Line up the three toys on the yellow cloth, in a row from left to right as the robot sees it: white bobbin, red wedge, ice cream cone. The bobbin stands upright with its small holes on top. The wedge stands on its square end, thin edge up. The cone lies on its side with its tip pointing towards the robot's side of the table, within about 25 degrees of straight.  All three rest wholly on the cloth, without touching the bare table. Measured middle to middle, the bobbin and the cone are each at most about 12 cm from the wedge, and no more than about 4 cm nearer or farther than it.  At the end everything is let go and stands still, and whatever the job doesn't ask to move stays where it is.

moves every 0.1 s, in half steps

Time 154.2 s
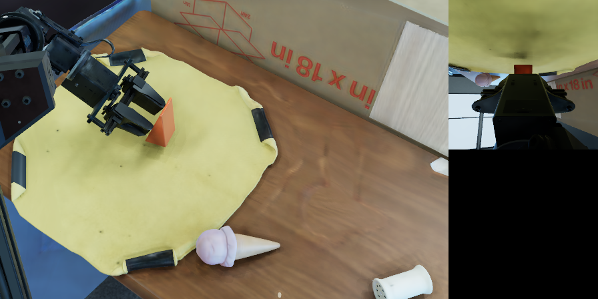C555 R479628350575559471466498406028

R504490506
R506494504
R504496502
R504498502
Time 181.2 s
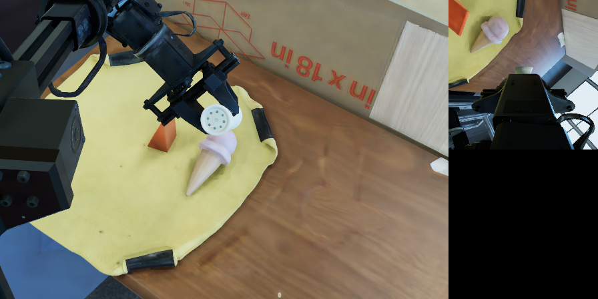C555 R499609336566569471425556464025

R454502535474468496490
R454504535474470496490
R454506533472470496490
R452506535472470496490
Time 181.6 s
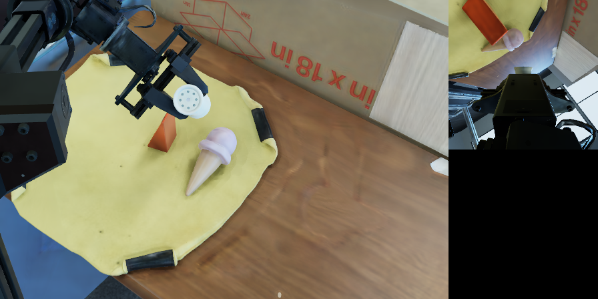C555 R491610342573562472437548439025

R452508533474470496490
R454510535474470496490
R454510533472470496490
R452512533474470496490
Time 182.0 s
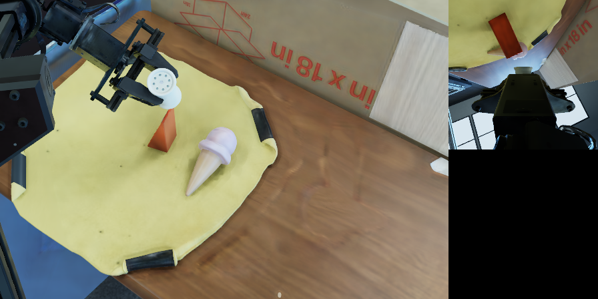C555 R484613349580555476452535419025

R452514531474470496490
R452518533474472496490
R452520533474472496490
R454522533474470496490
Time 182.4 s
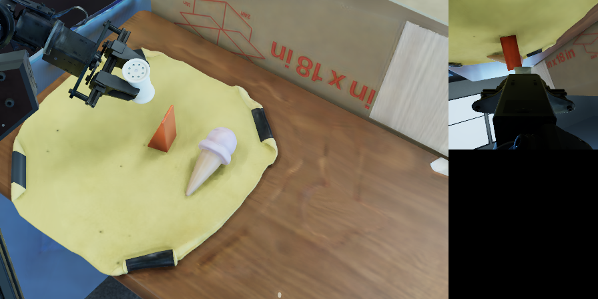C555 R476617355585549483471518406025

R458524529476474498490
R462522525480478497490
R469518520484482497490
R479510511490488499490
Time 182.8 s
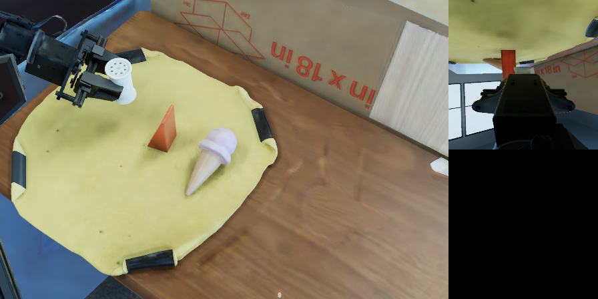C555 R470622360588546488484505401025

R483508509494492498490
R485506511496492498490
R487508509496492500490
R486510507496494500490
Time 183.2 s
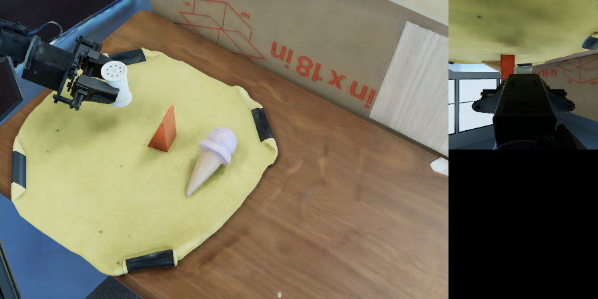C555 R468625361589544489487501401025

R486508507498494500490
R487508509496492500490
R487506509496492500490
R488502507
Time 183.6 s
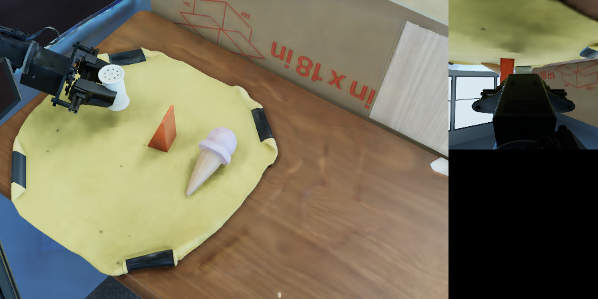C555 R467627361590543490490498401025

R492500505
R494496502
R494494504
R494494504
R494494504
R494496502
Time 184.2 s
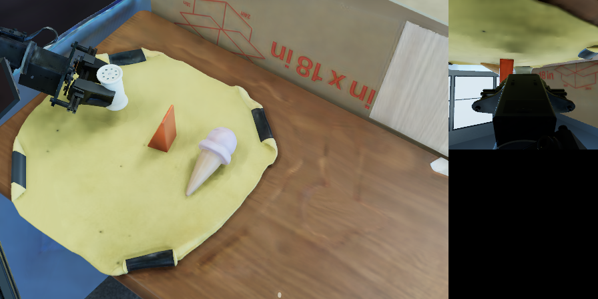C555 R467627361590543490490498400025

R496498500
hold
hold
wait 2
R498508502
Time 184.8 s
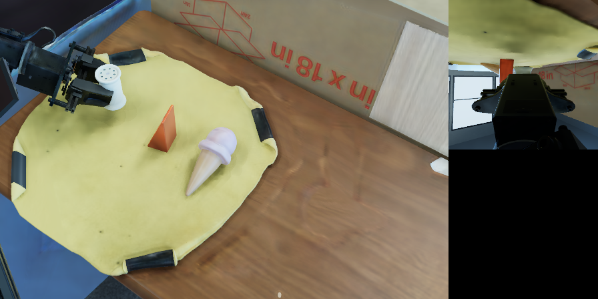C555 R466627362590544491491498400025

R496516502
R496520500
R496520500
R498518500500502500490
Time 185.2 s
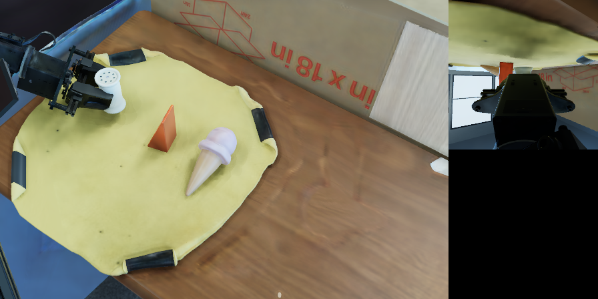C555 R466629362590543491491497400025

R498520500
R498520498
R498516498
R498514498
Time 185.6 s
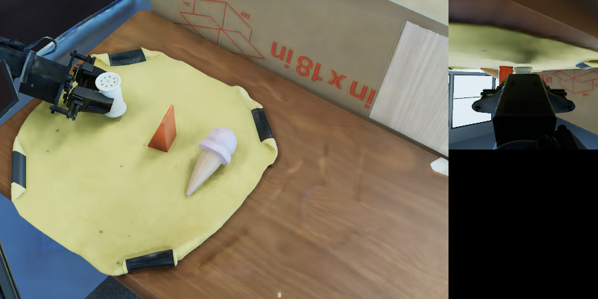C555 R466631362590542491491497400025

R498512498502502502532
R498510498502502502532
R500506500502502502527
R500506500502500502508
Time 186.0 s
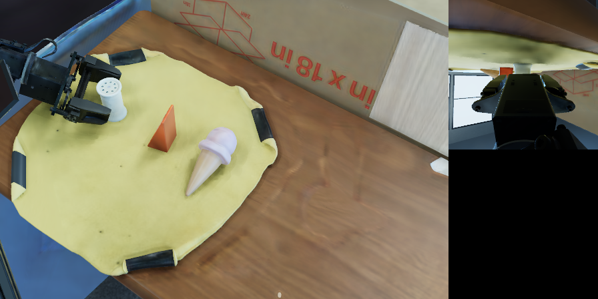C555 R466631362590542491491497400055

R500506498
R500506498
R500504498
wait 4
R490490501
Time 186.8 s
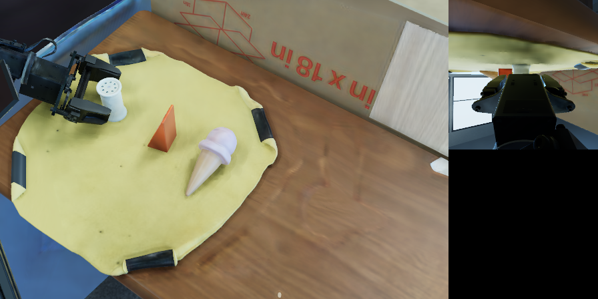C555 R465632362590543492491499400055

R480478501
R466460500
R454444503
R454438499
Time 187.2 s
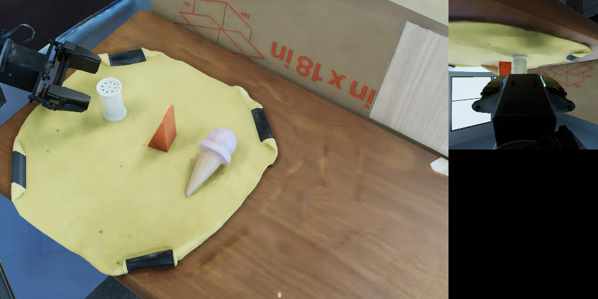C555 R459626363590543493493500400055

R460438499
R478460497
R492480499
R500492496
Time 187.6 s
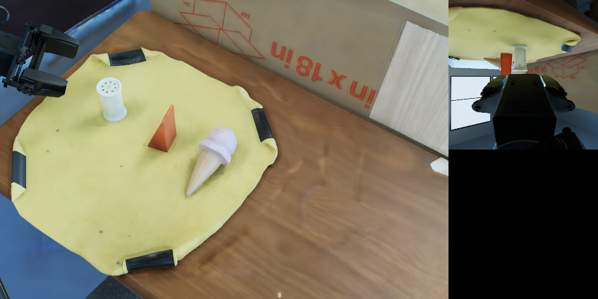C555 R454621364590543494494500400055

R502492496
R502492498
R502492498
R502494498
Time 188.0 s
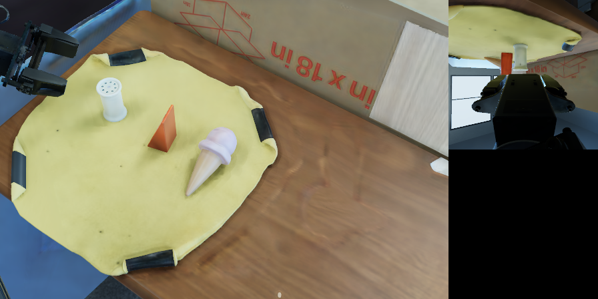C555 R454620364590543493493499400055

R502496498
hold
hold
hold
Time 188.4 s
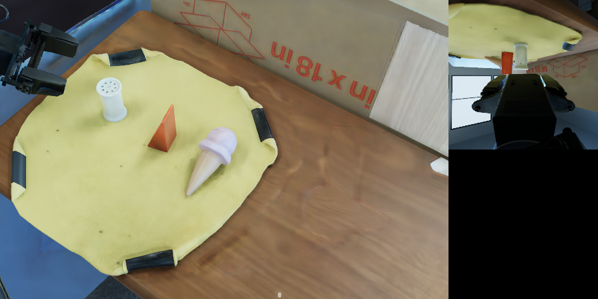C555 R454620363590543493493499400055

hold
hold
hold
hold
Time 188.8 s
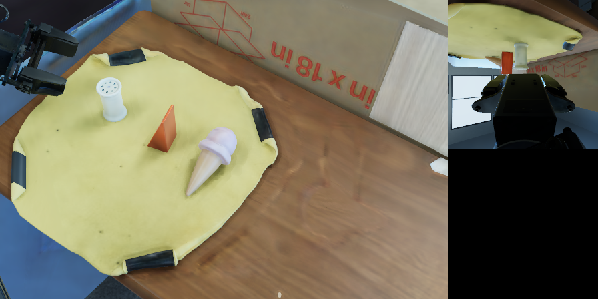C555 R454620363590543493493499400055

hold
hold
hold
hold
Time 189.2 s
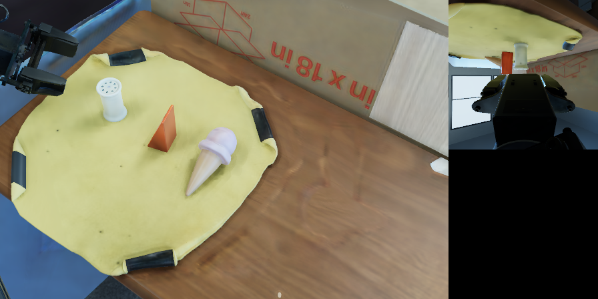C555 R454620363590543493493499400055

hold
hold
hold
hold
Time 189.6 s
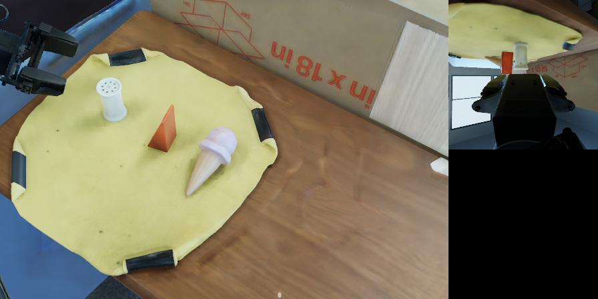C555 R454620363590543493493499400055

done
